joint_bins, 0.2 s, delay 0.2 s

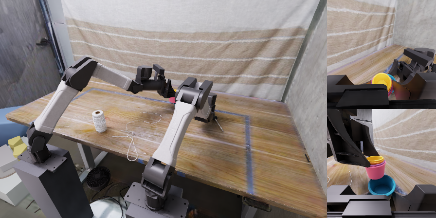R joints -10 143 84 46 -73 -12, 548 -181 13, 44 90 -7, 90 -44 -2, 59. L joints -31 135 98 26 16 3, 547 -125 102, 67 -71 -19, -73 -69 1, 60. Camera -293 -387 539, 80 30 -53, 35 -94 0

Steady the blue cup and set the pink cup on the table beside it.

128 128 128 128 128 128 182 127 124 117 132 105 124 187
